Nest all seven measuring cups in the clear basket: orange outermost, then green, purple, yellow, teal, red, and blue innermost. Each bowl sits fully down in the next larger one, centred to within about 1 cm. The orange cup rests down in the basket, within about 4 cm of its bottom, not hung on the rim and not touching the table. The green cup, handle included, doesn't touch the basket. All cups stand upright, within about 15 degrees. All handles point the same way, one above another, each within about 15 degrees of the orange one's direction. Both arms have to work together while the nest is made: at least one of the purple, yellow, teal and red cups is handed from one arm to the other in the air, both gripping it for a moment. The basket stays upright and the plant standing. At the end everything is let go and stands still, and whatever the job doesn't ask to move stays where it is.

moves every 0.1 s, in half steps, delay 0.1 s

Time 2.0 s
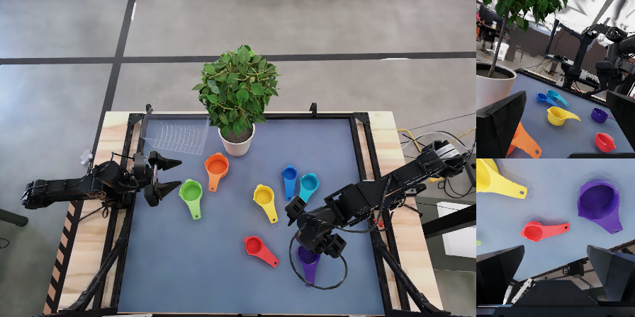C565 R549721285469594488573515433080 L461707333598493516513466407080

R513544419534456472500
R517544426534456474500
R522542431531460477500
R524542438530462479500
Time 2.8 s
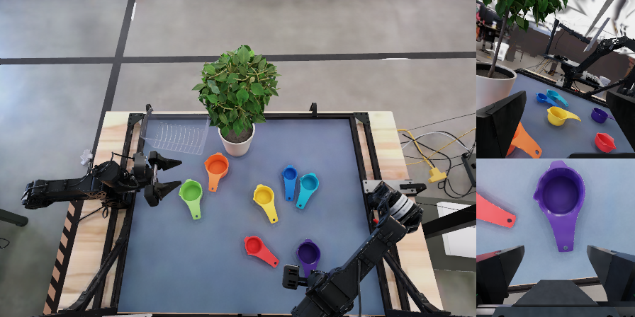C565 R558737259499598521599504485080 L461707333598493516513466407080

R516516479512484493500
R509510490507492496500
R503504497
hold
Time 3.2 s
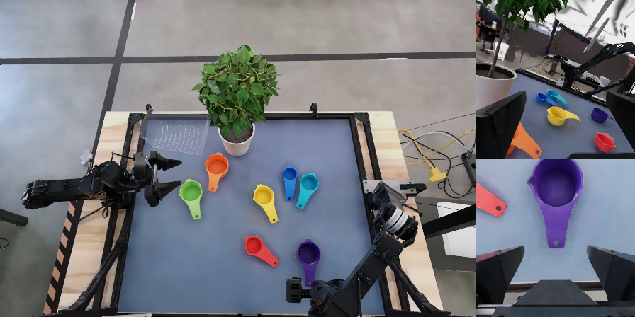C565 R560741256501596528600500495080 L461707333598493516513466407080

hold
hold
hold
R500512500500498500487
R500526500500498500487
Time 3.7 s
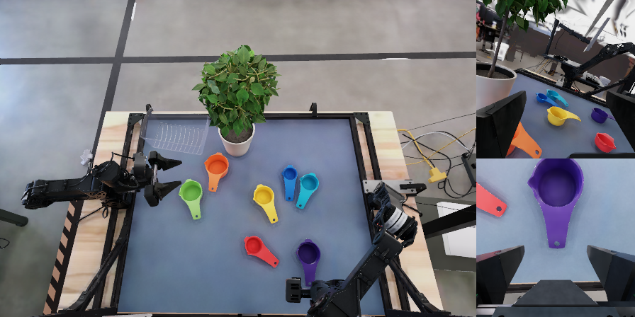C565 R560741256501596528600500495078 L461707333598493516513466407080

R501518502500500500492
R499518502
R501524502
R499530502
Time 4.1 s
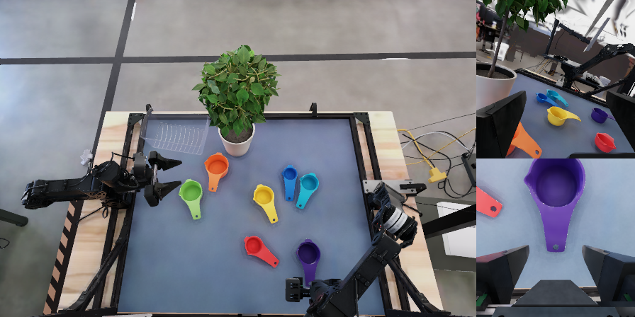C565 R560745256501596528600500495068 L461707333598493516513466407080

R499530504
R499530504
R499522502
R499516502
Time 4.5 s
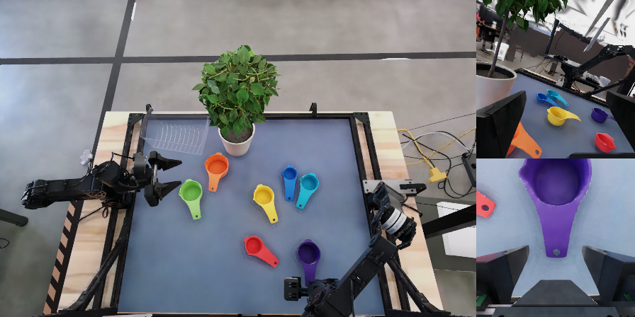C565 R560751257501596528600500495068 L461707333598493516513466407080

R499508502500500500460
R500502500500500500460
R502500501500500500460
R500500500500500500465
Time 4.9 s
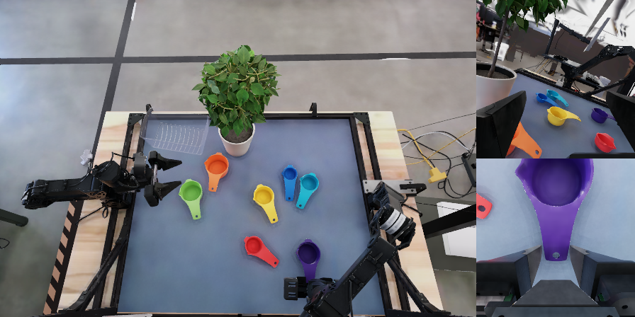C565 R560752257501596528600500495033 L461707333598493516513466407080

R500502500500500500471
R500500500500500500471
R500500500500500500471
R498474522500492500490
R495448544500484500490
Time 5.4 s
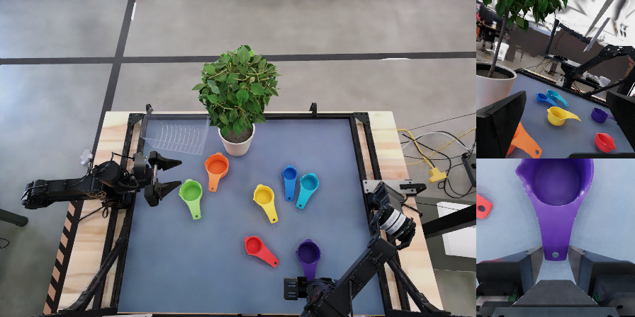C565 R560751257501596528600500496030 L461707333598493516513466407080

R491432568498476499490
R491432584500472500490
R490434595500468500490
R489436596500466500490
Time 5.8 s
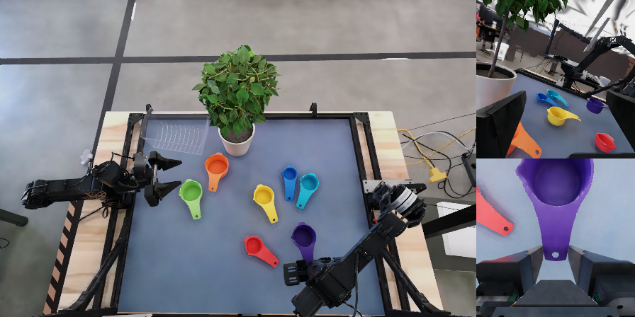C565 R558738271497596527599500512030 L461707333598493516513466407080

R489436596500468500490
R489438596500468500490
R491446584501472502490
R494454573502474501490
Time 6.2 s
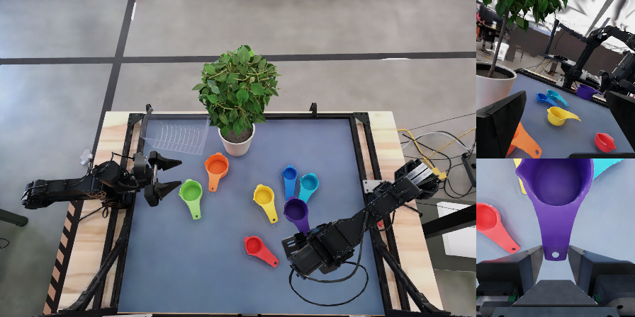C565 R555726290492597524594499534030 L461707333598493516513466407080

R496476540502486501490
R500492515
hold
hold
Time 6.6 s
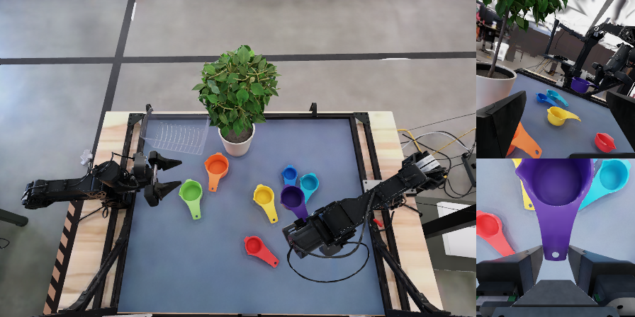C565 R555721297490596524590499543030 L461707333598493516513466407080

hold
hold
R488500499498498499490
R460504496500490500490
R424514491500482500490
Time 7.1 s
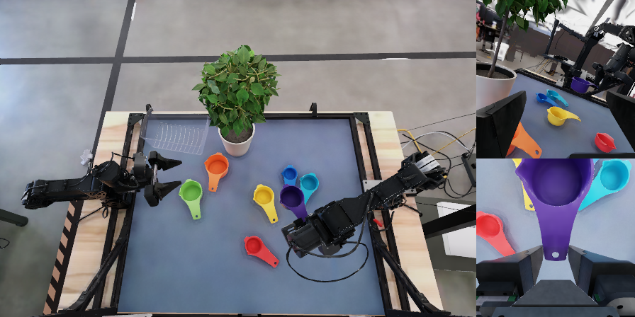C565 R553721297489597524590499543030 L461707333598493516513466407080

R393524489499474502490
R375532496501470502490
R373538504503470503490
R386540508503472503490
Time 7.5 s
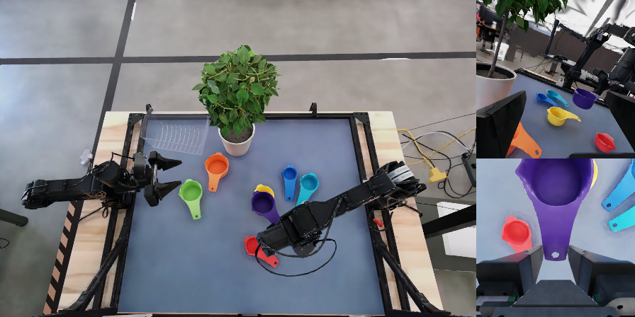C565 R532727296485596522581499559030 L461706333598492516513466407080

R408536511503476503490
R442524510502484501490
R477512502500494500490
R496504499
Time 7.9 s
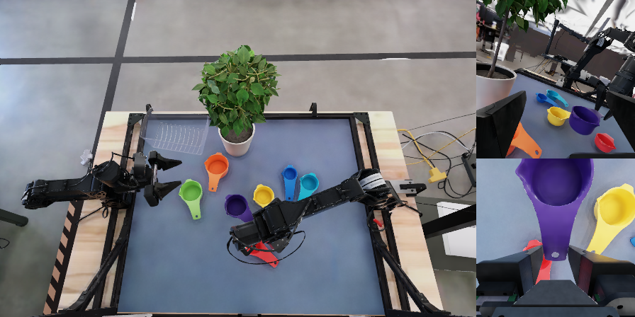C565 R516734298481596521572499570030 L461706333598492516513466407080

hold
hold
hold
hold
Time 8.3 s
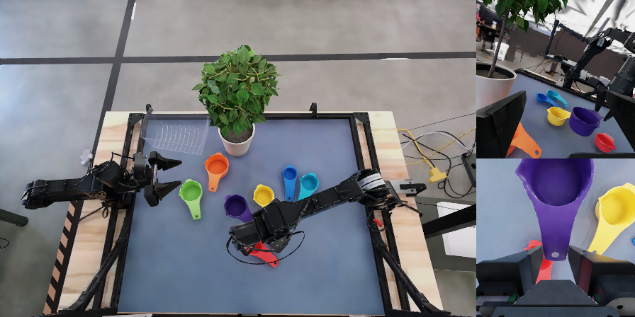C565 R516734298481596520572499570030 L461706333598492516513466407080

hold
L501498498495502503500
L503494495488504505500
L504490491481506508500
L506490491479506511500
L509488488474506514500
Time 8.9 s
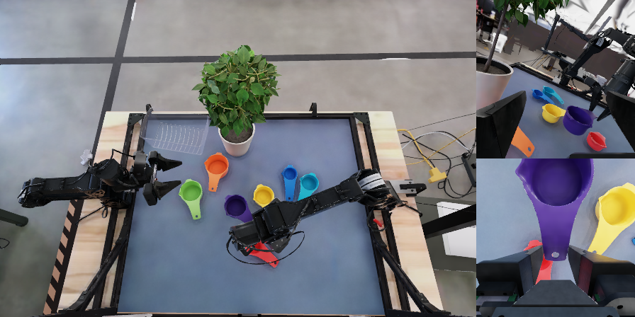C565 R516734298481596520572499570030 L461705332599498514512459410080

L514486487467506514500
L517484484462506517500
L521484485460506520500
L525482482457504524500
